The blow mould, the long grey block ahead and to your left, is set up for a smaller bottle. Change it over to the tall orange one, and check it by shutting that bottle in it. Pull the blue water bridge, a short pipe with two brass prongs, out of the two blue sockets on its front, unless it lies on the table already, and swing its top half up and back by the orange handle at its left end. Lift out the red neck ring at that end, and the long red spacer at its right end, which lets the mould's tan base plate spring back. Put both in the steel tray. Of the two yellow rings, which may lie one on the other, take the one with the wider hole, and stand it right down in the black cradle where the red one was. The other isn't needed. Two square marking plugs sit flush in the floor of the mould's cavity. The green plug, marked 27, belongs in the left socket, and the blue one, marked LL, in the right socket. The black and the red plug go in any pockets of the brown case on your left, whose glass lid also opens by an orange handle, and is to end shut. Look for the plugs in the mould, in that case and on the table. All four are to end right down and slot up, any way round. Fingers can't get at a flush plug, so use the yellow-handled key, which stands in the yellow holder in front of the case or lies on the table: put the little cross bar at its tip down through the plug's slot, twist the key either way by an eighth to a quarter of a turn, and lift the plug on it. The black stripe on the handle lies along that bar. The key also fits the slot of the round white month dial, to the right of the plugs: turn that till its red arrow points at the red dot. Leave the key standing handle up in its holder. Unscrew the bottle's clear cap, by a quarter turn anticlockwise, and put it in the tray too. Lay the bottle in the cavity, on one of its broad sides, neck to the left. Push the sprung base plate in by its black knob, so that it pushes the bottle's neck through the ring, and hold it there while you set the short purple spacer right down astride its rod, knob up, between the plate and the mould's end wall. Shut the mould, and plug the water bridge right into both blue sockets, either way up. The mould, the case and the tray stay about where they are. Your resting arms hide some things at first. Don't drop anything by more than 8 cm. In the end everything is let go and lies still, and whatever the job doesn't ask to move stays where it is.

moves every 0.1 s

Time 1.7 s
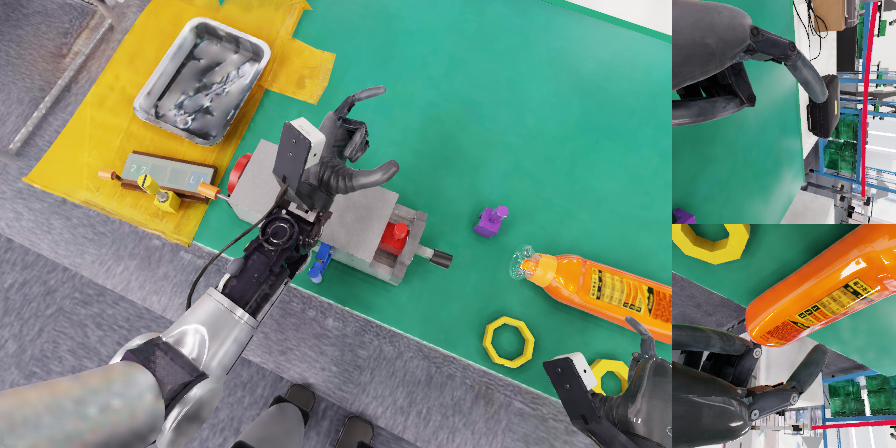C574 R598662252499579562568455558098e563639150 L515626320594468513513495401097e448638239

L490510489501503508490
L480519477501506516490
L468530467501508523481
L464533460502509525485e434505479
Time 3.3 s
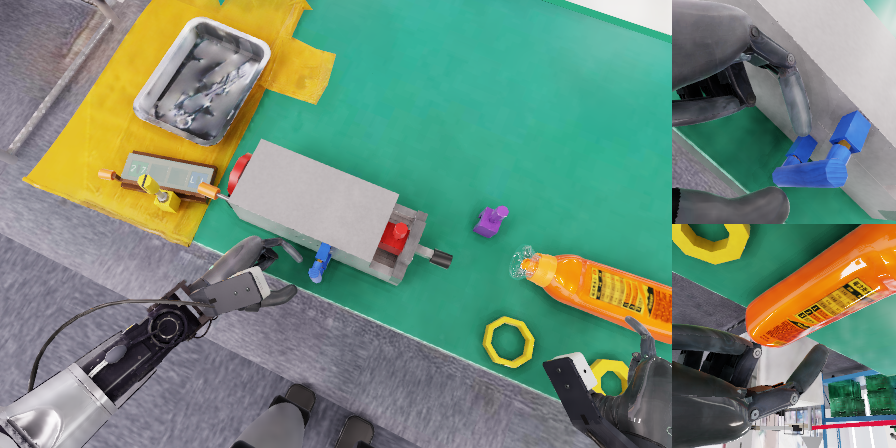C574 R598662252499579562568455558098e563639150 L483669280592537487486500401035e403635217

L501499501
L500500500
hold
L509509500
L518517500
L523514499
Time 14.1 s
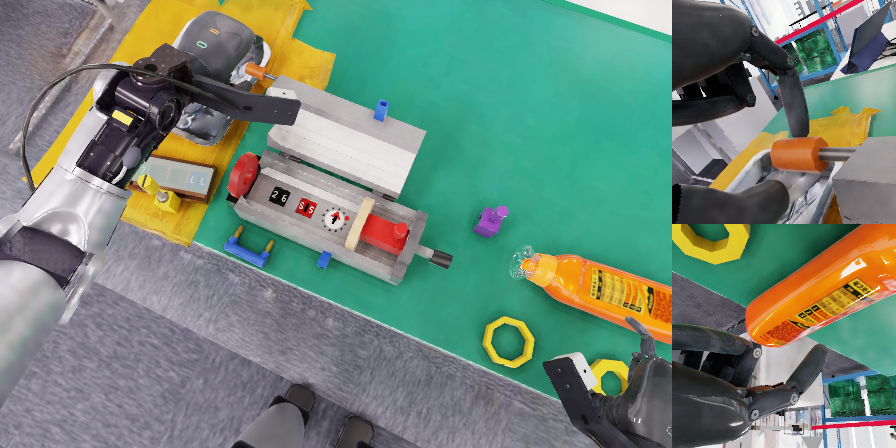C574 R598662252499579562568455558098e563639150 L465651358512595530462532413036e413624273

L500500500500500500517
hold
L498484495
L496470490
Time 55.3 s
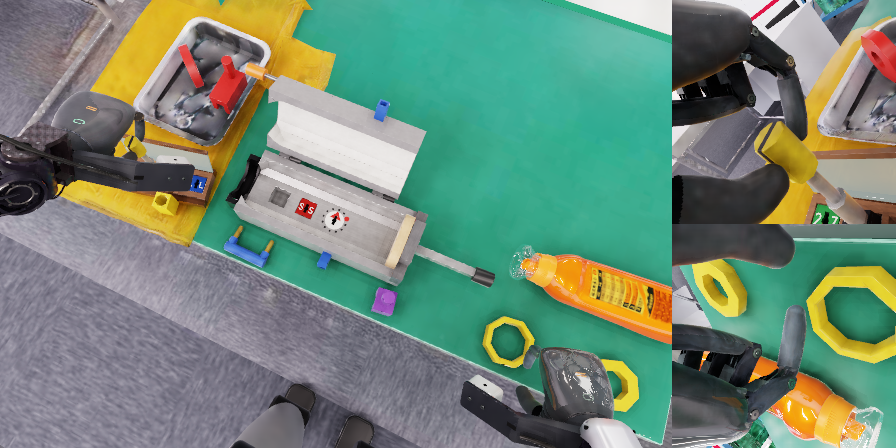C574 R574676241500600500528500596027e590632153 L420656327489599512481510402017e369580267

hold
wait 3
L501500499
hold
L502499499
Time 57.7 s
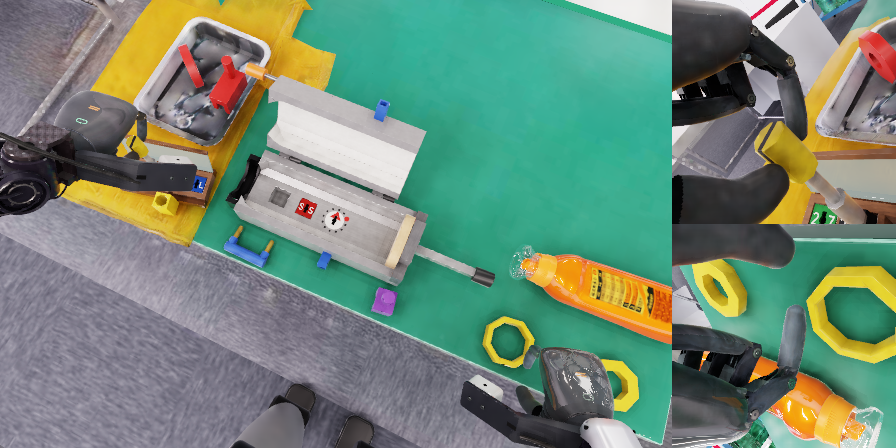C574 R574676241500600500528500596027e590632153 L421656327489599511481509402017e369581267

L494497500500499495500
L486493501499499489500
L470496503499498487500
L464500504499497484500
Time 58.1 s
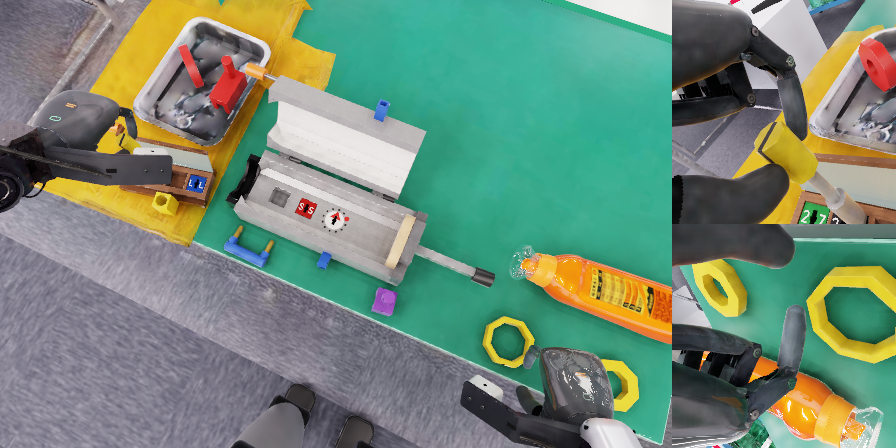C574 R574676241500600500528500596027e590632153 L418654327506599510483511402017e368576266

L469506502498497488500
L476509502499498492500
L487506502500499496500
L493504501
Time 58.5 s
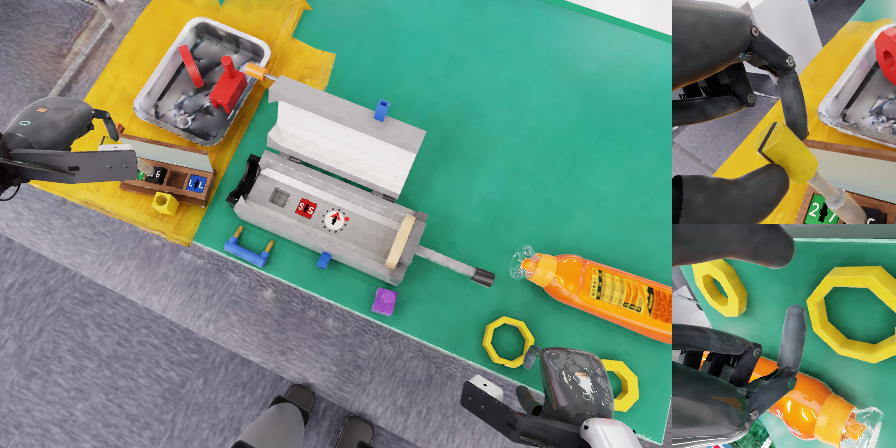C574 R574676241500600500528500596027e590632153 L410656327521597508486511402017e367575265

L497500501
L497500502
L497500502
L497500501
L496499502
L496499502
L496499502
L496499502
L496499502
L497499501
L498500501
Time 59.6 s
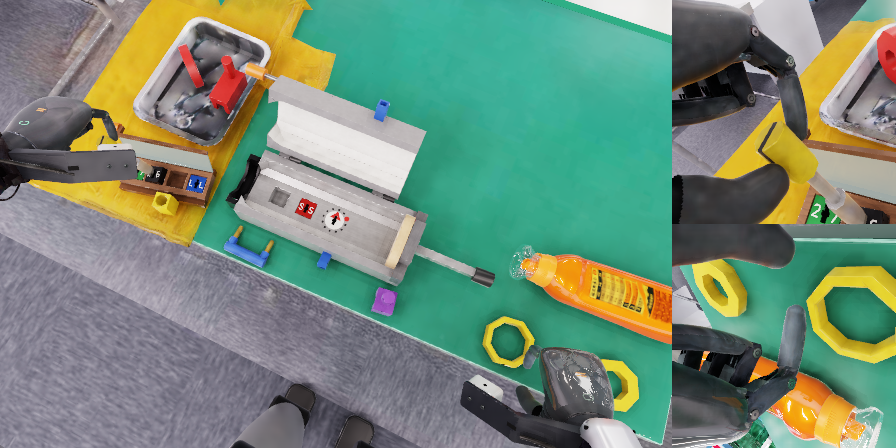C574 R574676241500600500528500596027e590632153 L410656327521597509487512402017e367575265

hold
hold
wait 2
L499501500
L498503500
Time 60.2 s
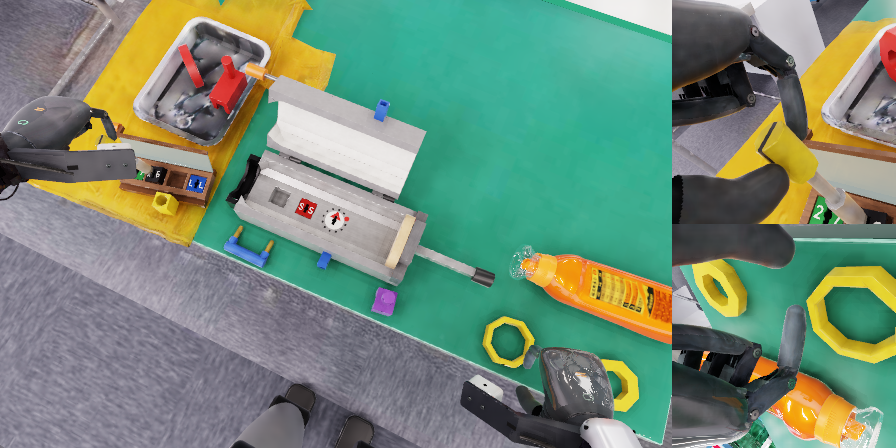C574 R574676241500600500528500596027e590632153 L409656328520597509487512402017e367575265

L499503499
L500503499
L501503499
L501504499
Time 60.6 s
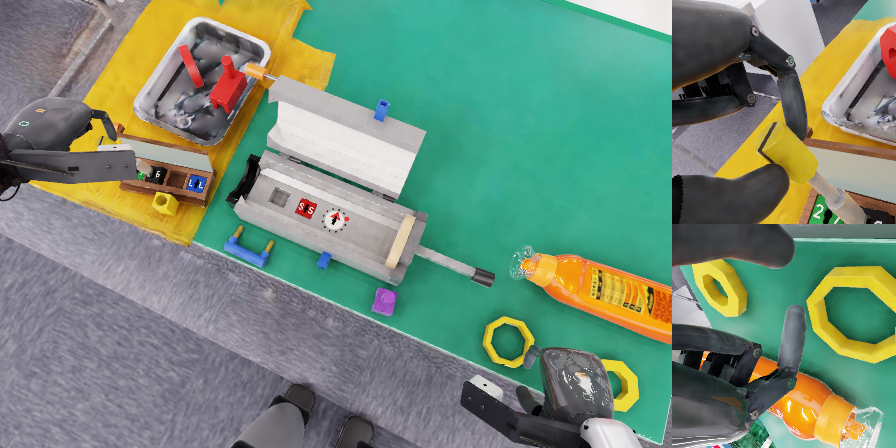C574 R574676241500600500528500596027e590632153 L409657328520597509487512402017e367576265

L501504499
L501503499
L502504499
L500500500
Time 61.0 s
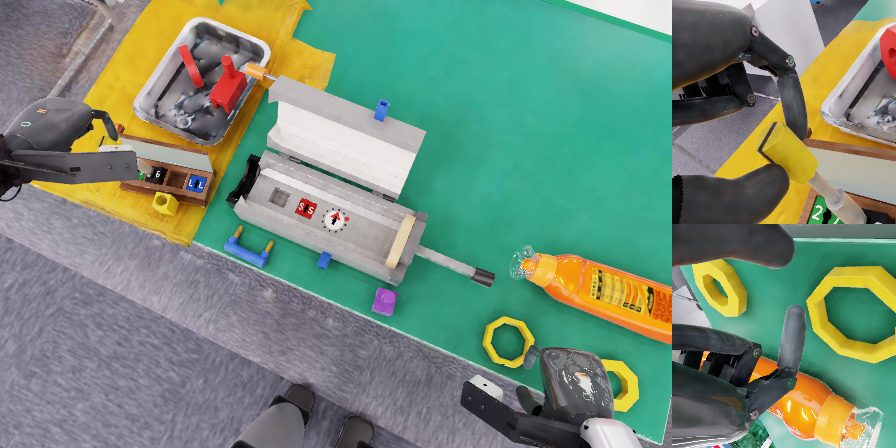C574 R574676241500600500528500596027e590632153 L409658328520597510487512402017e367576265

L500500500
hold
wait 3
L501500499
L502500499
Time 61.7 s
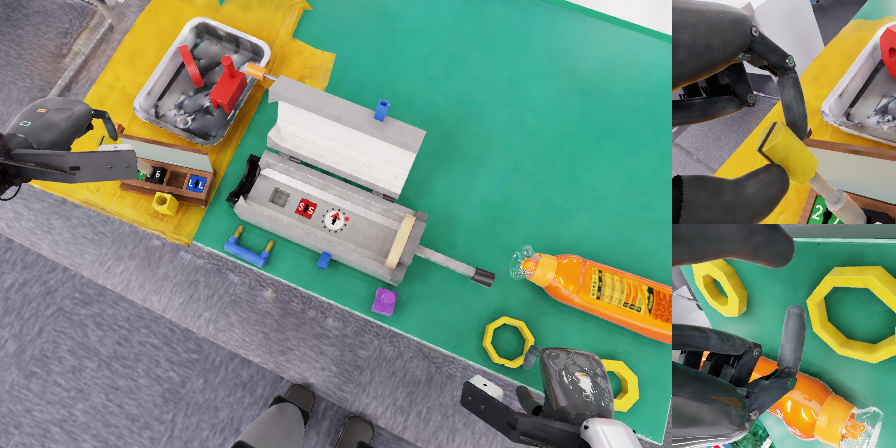C574 R574676241500600500528500596027e590632153 L409658328520597509487512402017e367576265

L502500498
L503500498
L503500498
L502501499
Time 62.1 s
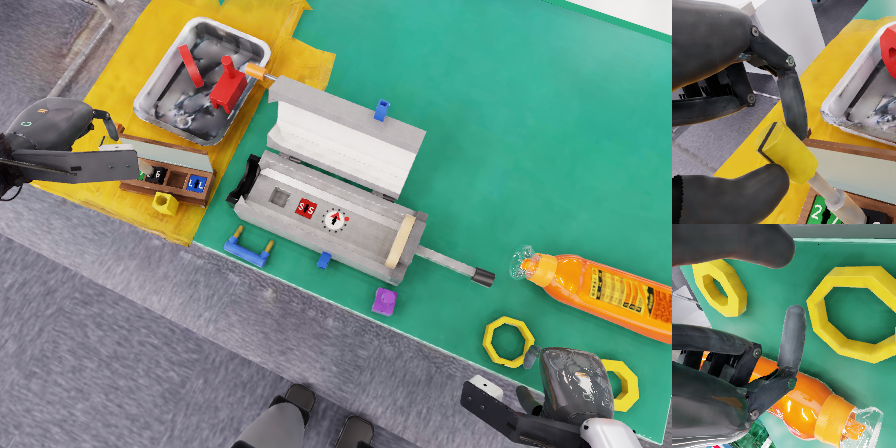C574 R574676241500600500528500596027e590632153 L409658328520598509487512402017e367576265

L502501499
L502502498
L502504498
L502505499
L500500500
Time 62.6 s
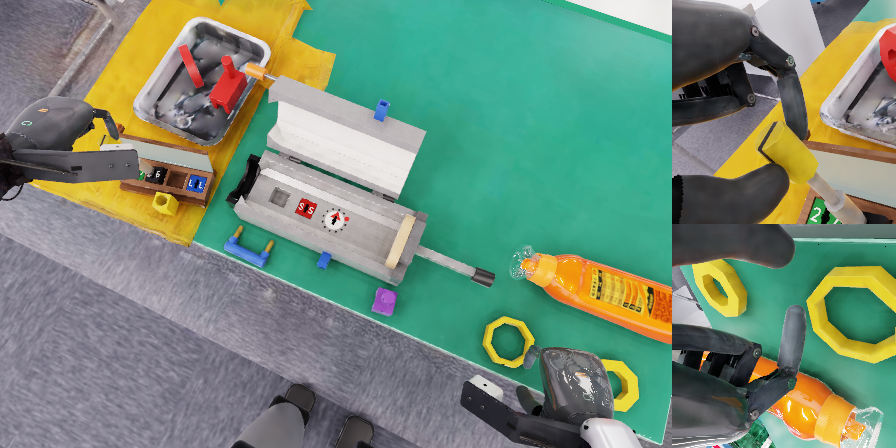C574 R574676241500600500528500596027e590632153 L409658328520597510487513402017e367577265

L500500500500500500500
hold
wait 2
L499499498501500499500
L498497496502500498500
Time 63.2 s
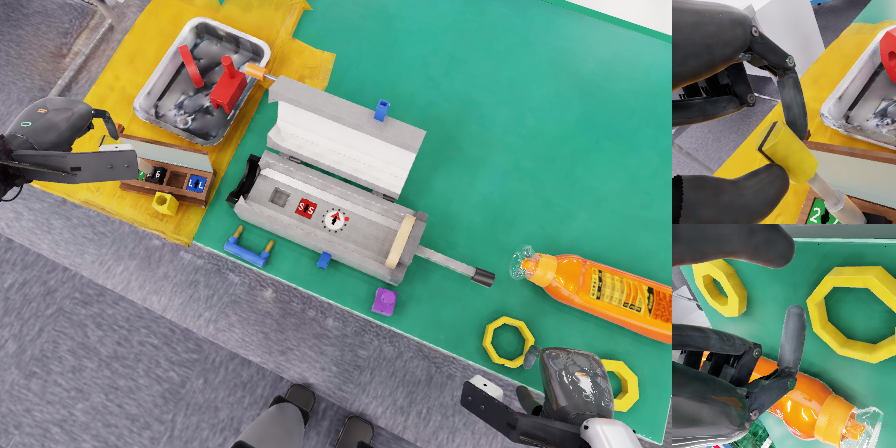C574 R574676241500600500528500596027e590632153 L409658328521597511487514402017e367576265

L499498496
L499499497
hold
hold
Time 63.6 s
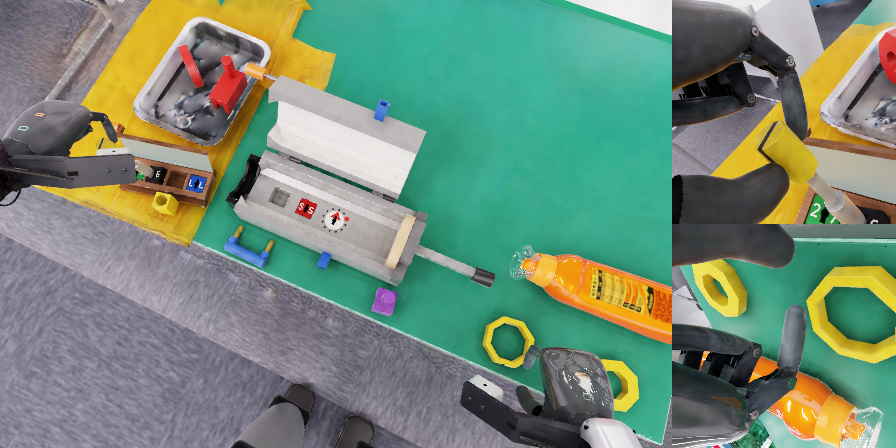C574 R574676241500600500528500596027e590632153 L409657327522597511487514402017e367576265

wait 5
L501501500
L501502500
L502503500
L502503500
L501503500
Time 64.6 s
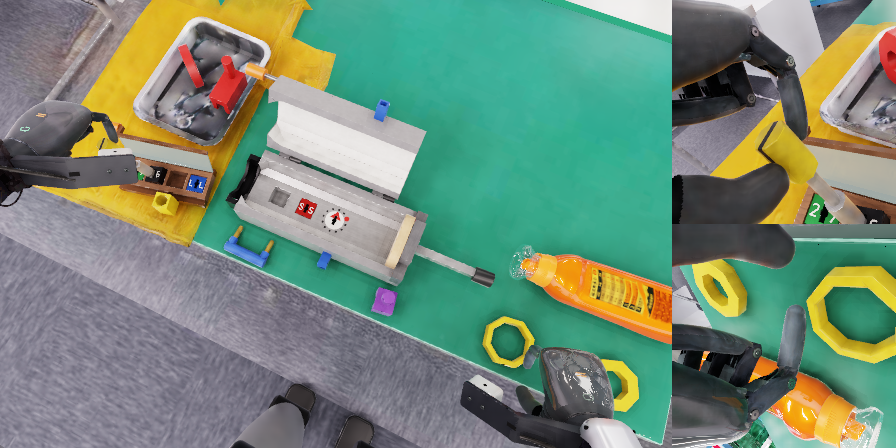C574 R574676241500600500528500596027e590632153 L409658327522597512488515402017e367576265

L501504500
L502504500
L501504499
L501504500
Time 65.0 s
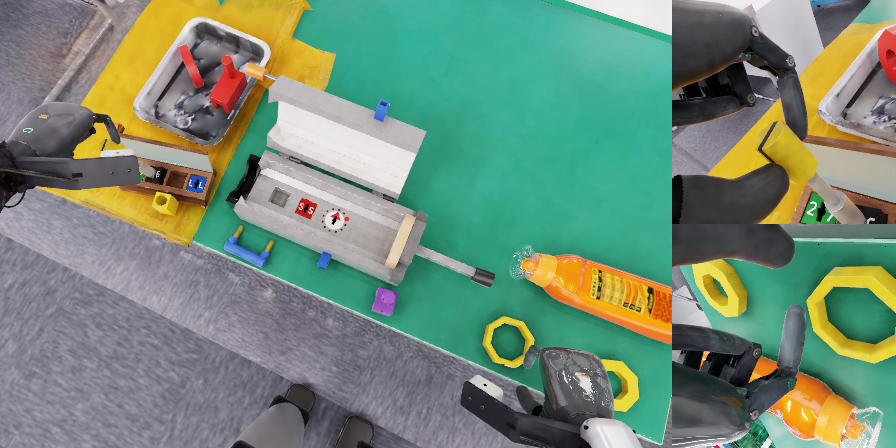C574 R574676241500600500528500596027e590632153 L410659327522597512488515402017e367577265

L501505500
L501505500
L501504500
L501504500
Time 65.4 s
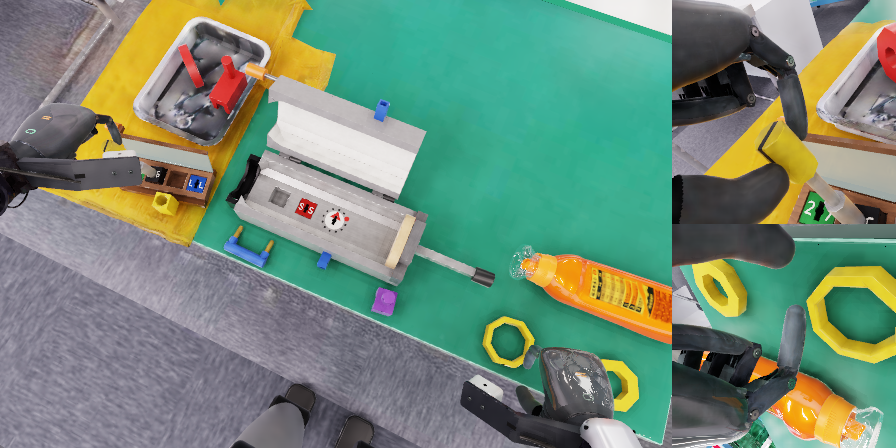C574 R574676241500600500528500596027e590632153 L410660327522597512488515402017e367578265

L500500500
L500500500
hold
hold
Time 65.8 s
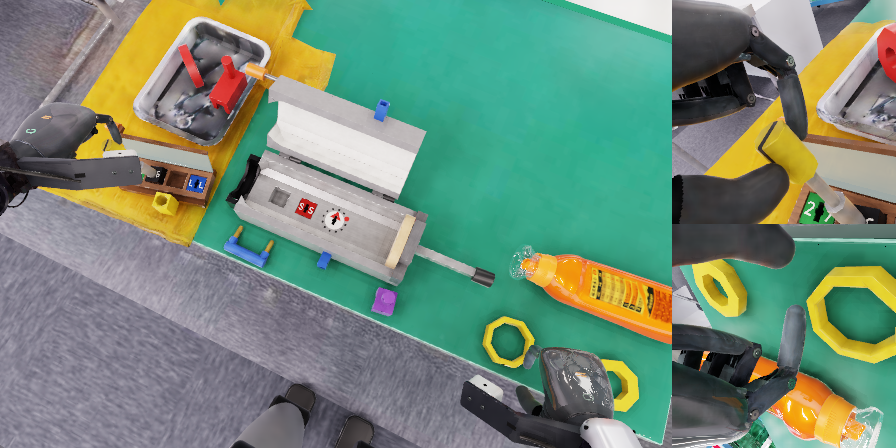C574 R574676241500600500528500596027e590632153 L410660327522597512488515402017e368578265

hold
L500501500503508500500
L499501500505515499500
L499501500505517499500
L500501500506517500500
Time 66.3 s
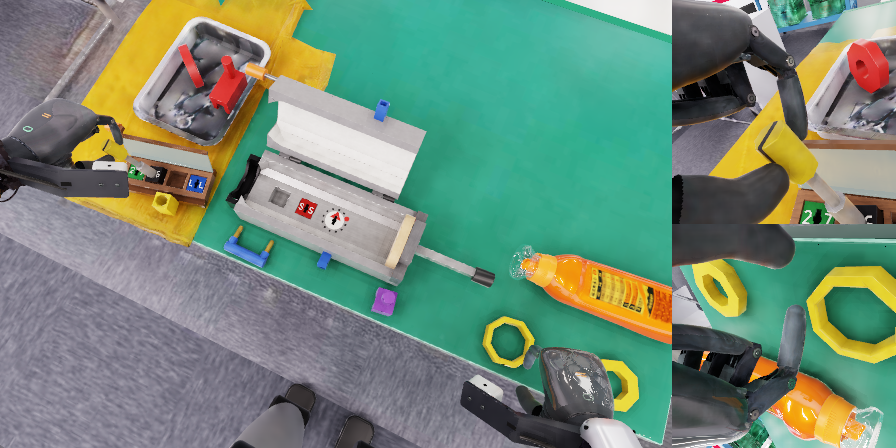C574 R574676241500600500528500596027e590632153 L410660327526596513467521408017e368580265

L501501501506517501500
L501501501506518501500
L501500501505518501500
L502500501505517502500
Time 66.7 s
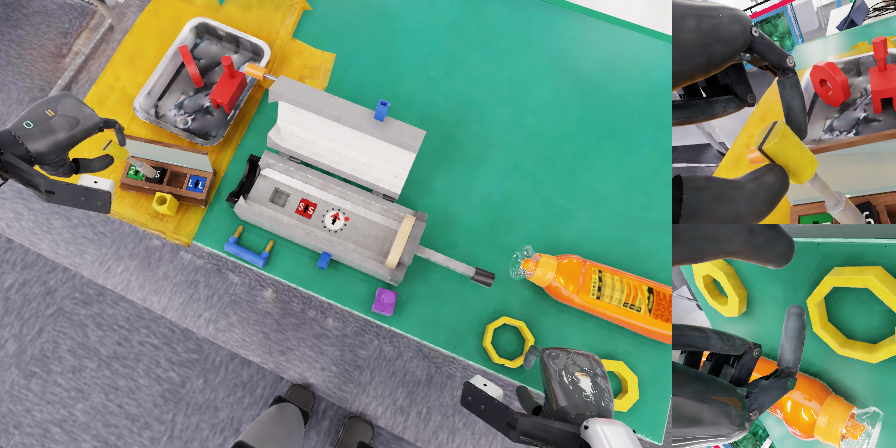C574 R574676241500600500528500596027e590632153 L410660327528595514444528422017e369584266

L503499501506517503500
L503499501506518503500
L504499501505516504500
L505499501504514505500
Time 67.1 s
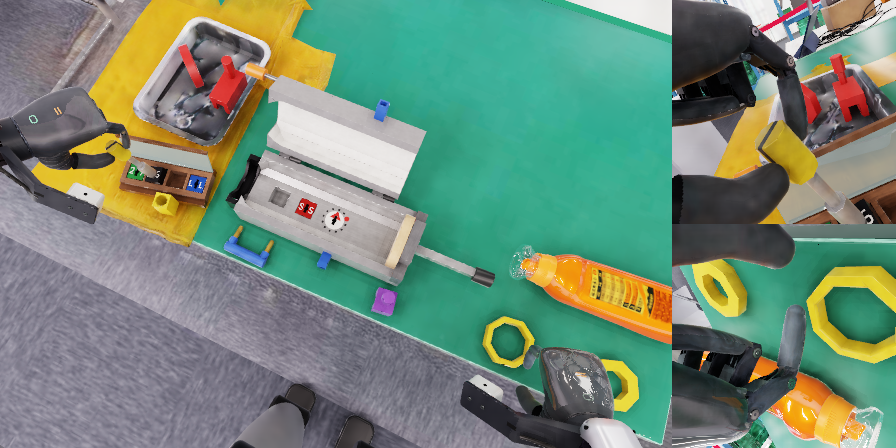C574 R574676241500600500528500596027e590632153 L411659327525596514425529440017e371586268

L508498500503507507500
L510497500502502509500
L510497499502501509500
L509496499502501509500
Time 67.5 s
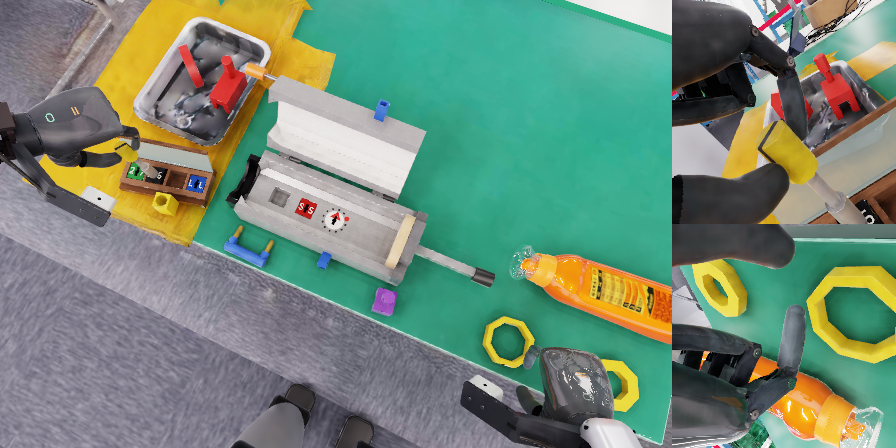C574 R574676241500600500528500596027e590632153 L414659327515598516420521444017e371584268

L508497499502500508500
L508497499502500507500
L505497500502501503500
L502498500
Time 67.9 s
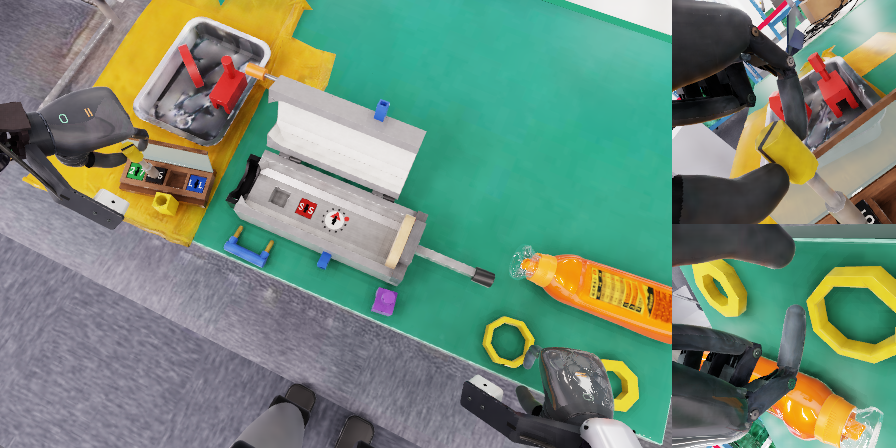C574 R574676241500600500528500596027e590632153 L417659326505598518418514445017e370582268

hold
hold
hold
L499501501
L499503500501500499500
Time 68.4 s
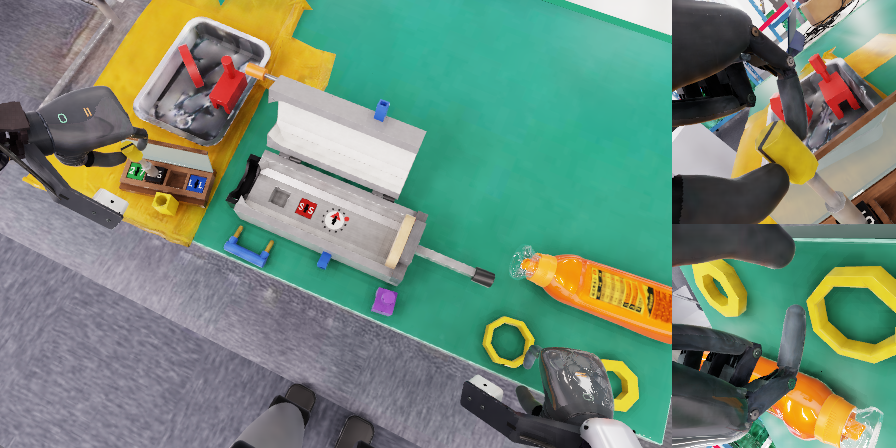C574 R574676241500600500528500596027e590632153 L417658326506598519418516445017e370582268

L501504500
L501505499
L501504500
L501505500
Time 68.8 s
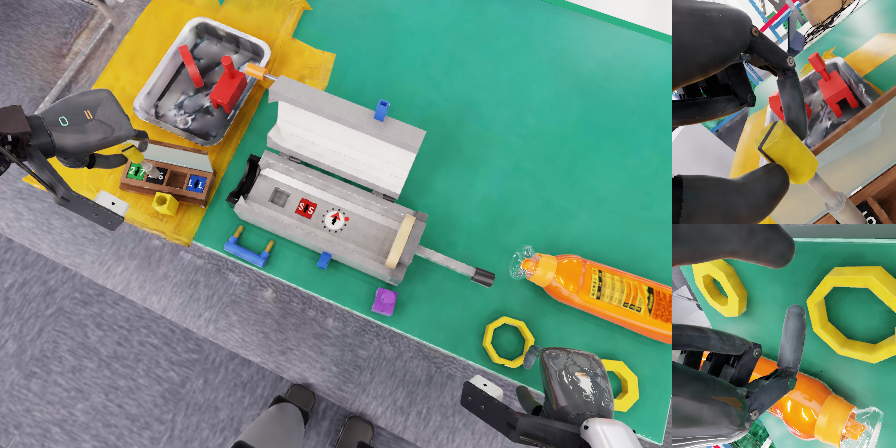C574 R574676241500600500528500596027e590632153 L417660326507598519418516445017e370583268

L501504500
L501504500
L501504500
L502504499
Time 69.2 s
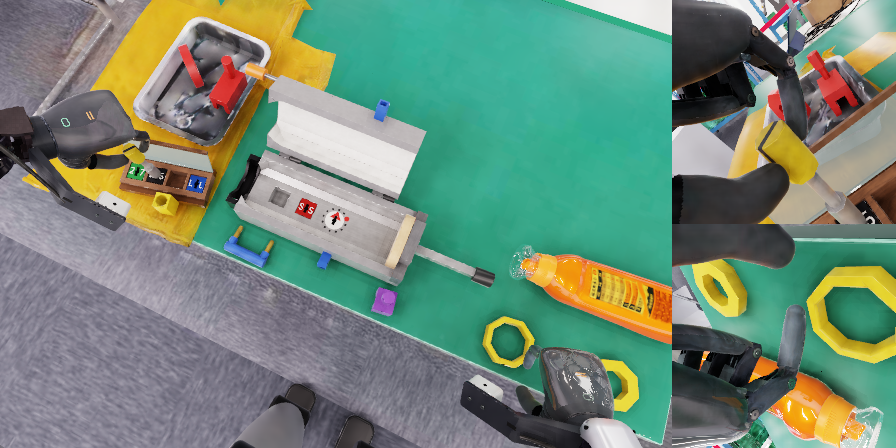C574 R574676241500600500528500596027e590632153 L417661326507598519418516445017e371583268

L500500500
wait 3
L500500500500493500500
L501500500500486500500
L501500499500483500500
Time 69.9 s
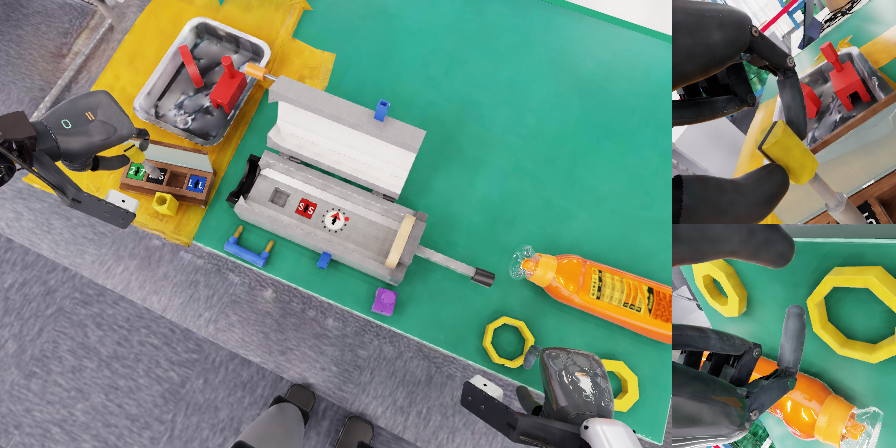C574 R574676241500600500528500596027e590632153 L417661327504598520426516434017e370582268

L501500498500483500500
L501500498500484500500
L501500499500484500500
L501500499500483500500
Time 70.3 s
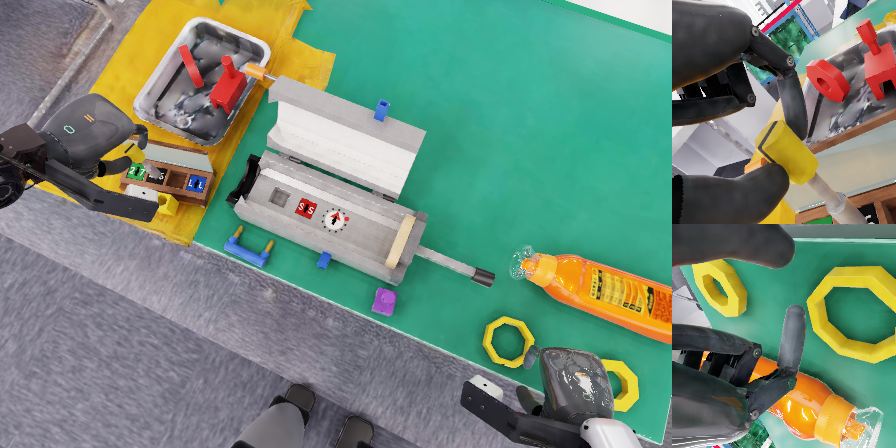C574 R574676241500600500528500596027e590632153 L417661327499598520445516418017e369580267

L501500498500483500500
L500500498500491500520
L500500499500499500520
L500499500500500500508
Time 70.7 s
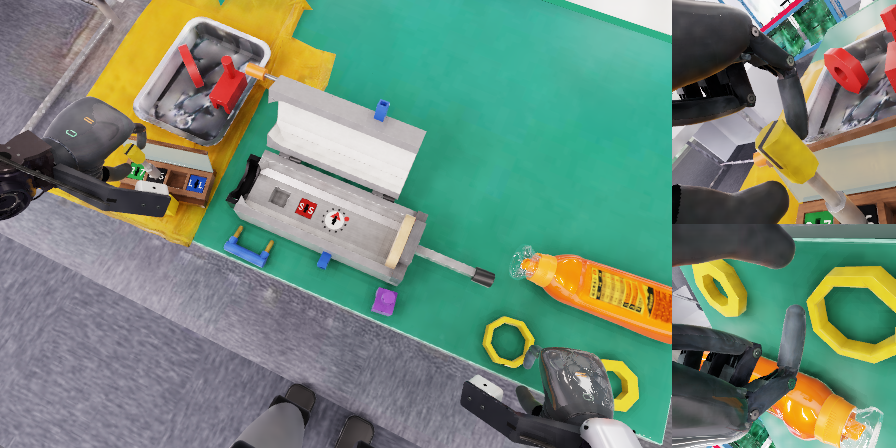C574 R574676241500600500528500596027e590632153 L417661326497598520454516413029e369580267

hold
L500499501495500504500
L500499501490501507500
L504495504489502507500
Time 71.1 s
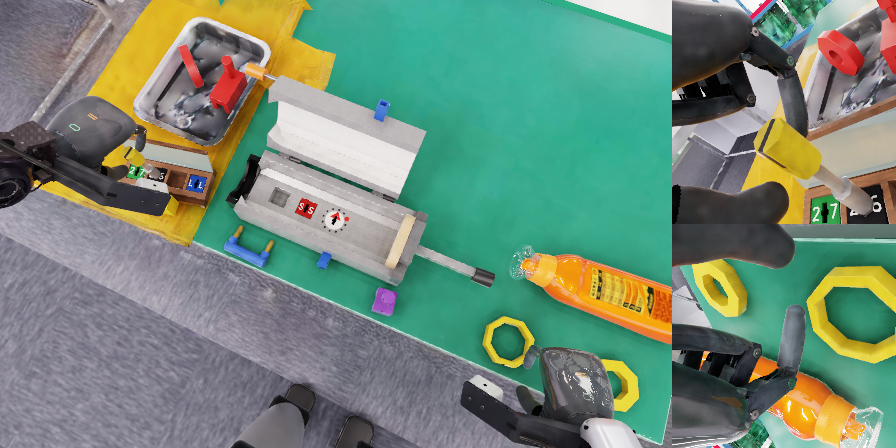C574 R574676241500600500528500596027e590632153 L416661325489599509453503412029e369580267

L504496505489501507500
L504496506495501503500
L504497504
L502499501
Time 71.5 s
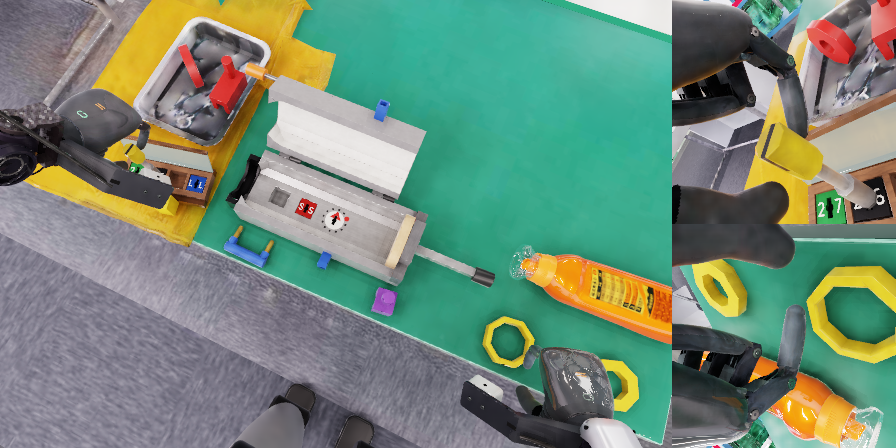C574 R574676241500600500528500596027e590632153 L416661327484599502452494413029e370581269

L502499501
L502499501
L502499501
L502499501
L502499501
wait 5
L501500500500499500492
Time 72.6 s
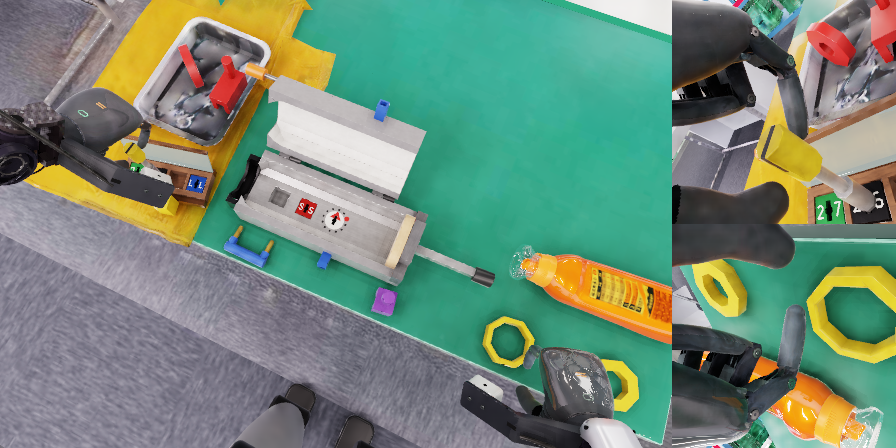C574 R574676241500600500528500596027e590632153 L417660327484599502452494412029e370581269

L503500501500499500492
L502501501500500500487
L501501500500500499489
hold
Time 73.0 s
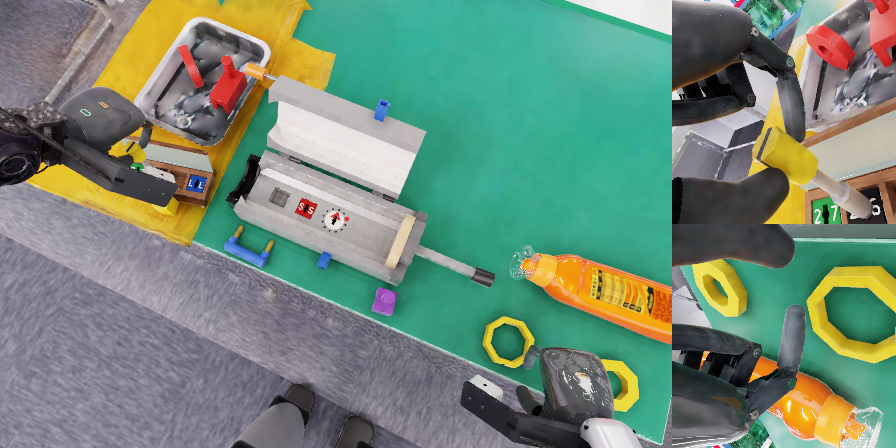C574 R574676241500600500528500596027e590632153 L418660327485599503452495412018e370582269

hold
L498501500
hold
hold
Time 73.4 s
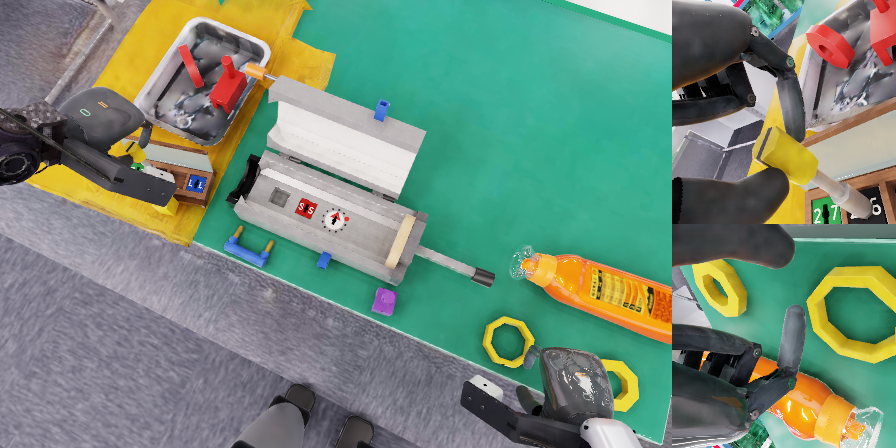C574 R574676241500600500528500596027e590632153 L418660327485599502452495412018e370582269

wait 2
L500501501500492501500
L500501502500484501500
L501501502500482500500
L501501502500482500500
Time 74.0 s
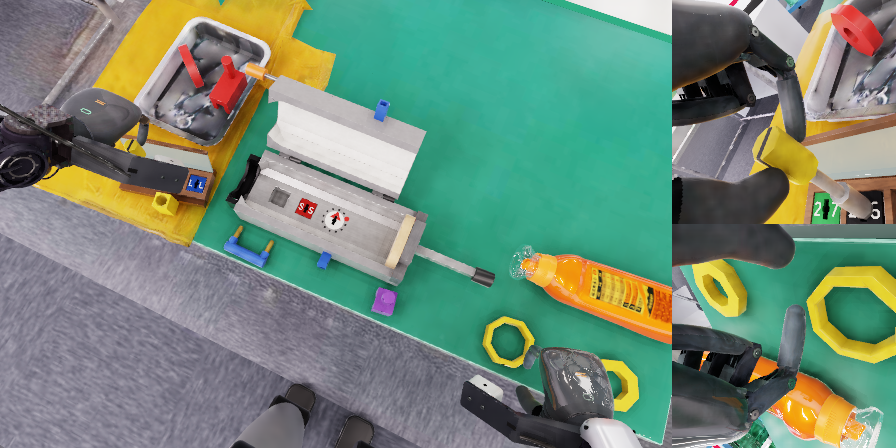C574 R574676241500600500528500596027e590632153 L418660328485599499473495404018e371583269

L500499501500490500500
L500498499
L500495499
L500493500
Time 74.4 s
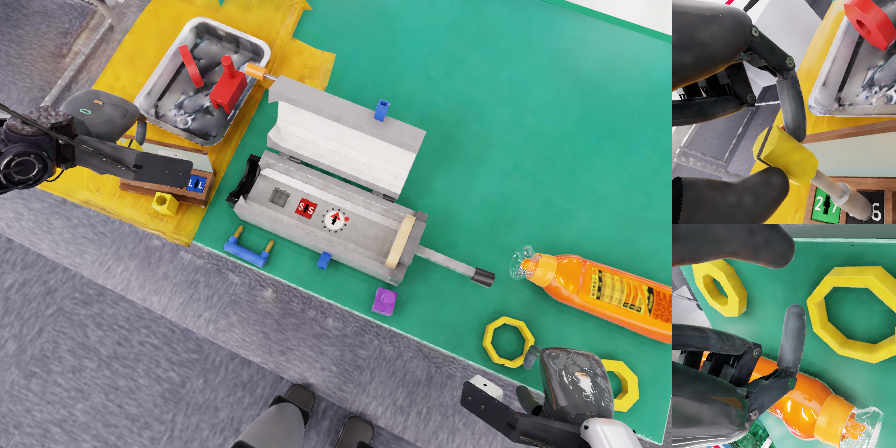C574 R574676241500600500528500596027e590632153 L418660328485599498478494403018e371582269

L500491501
L500489501
L491486502502500500500
L482483503503500500500
